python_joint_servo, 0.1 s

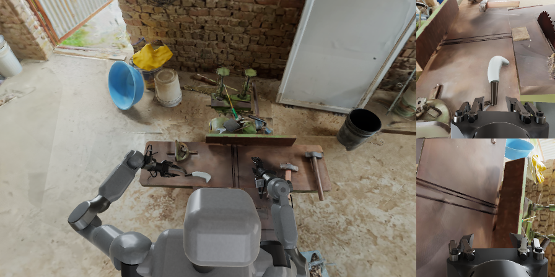R joints 115 -60 -142 119 -54 4 -66, 533 -262 153, 74 21 -64, 63 15 76, 68. L joints 17 -37 26 -77 -22 -1 62, 504 159 78, 10 -76 -65, -99 -2 -13, 41. Camera -89 -3 1350, 55 0 -84, 2 -100 1
right.servo_j([2.009, -1.052, -2.481, 2.074, -0.944, 0.063, -1.155])
right.gripper.move(0.068)
left.servo_j([0.296, -0.649, 0.457, -1.352, -0.381, -0.015, 1.077])
left.gripper.move(0.041)

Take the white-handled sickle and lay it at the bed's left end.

finish()
